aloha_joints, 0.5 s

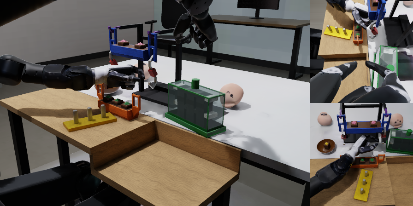R joints -105 -68 118 3 77 6 4, 514 -246 279, 1 70 -71, 100 -1 0, 14, tips -4 99 166, -4 132 182, -15 93 120, -33 96 122, -55 97 119. L joints -49 19 -57 22 -34 -3 20, 544 -57 132, 3 -99 -13, 98 0 19, 12, tips 0 116 156, 0 152 167, 8 104 106, 27 105 107, 46 109 110. Camera -155 -801 418, 67 66 -34, 70 -72 -1
[-0.851, 0.333, -0.992, 0.391, -0.587, -0.061, 0.351, 0.14, 0.000, 0.116, 0.156, 0.000, 0.152, 0.167, 0.008, 0.104, 0.106, 0.027, 0.105, 0.107, 0.046, 0.109, 0.110, -1.834, -1.189, 2.065, 0.057, 1.335, 0.097, 0.077, 0.16, -0.004, 0.099, 0.166, -0.004, 0.132, 0.182, -0.015, 0.093, 0.120, -0.033, 0.096, 0.122, -0.055, 0.097, 0.119]

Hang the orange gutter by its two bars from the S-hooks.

[-0.830, 0.484, -1.094, 0.096, -0.296, 0.091, 0.439, 0.20, 0.000, 0.117, 0.156, 0.000, 0.152, 0.166, 0.008, 0.104, 0.106, 0.027, 0.105, 0.107, 0.046, 0.109, 0.110, -1.834, -1.189, 2.065, 0.057, 1.335, 0.097, 0.077, 0.21, -0.004, 0.099, 0.166, -0.004, 0.132, 0.182, -0.015, 0.093, 0.120, -0.033, 0.096, 0.122, -0.055, 0.097, 0.119]
